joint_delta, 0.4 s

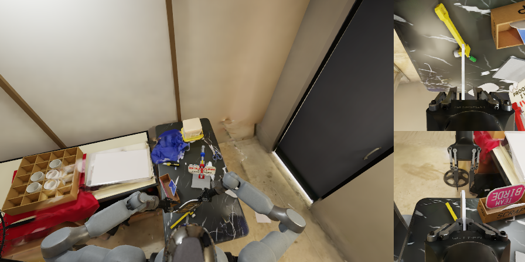R joints -15 41 -35 104 25 -24 -64, 367 -20 238, -15 70 -70, 98 22 1, 6. L joints 24 -13 41 -121 134 -22 -30, 346 94 212, 14 -69 -71, 98 21 -1, 33. Camera -47 -12 1398, 66 -1 -75, -1 -100 1

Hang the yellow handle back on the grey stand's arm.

R466381527556458683537494 L510533503448488450565501
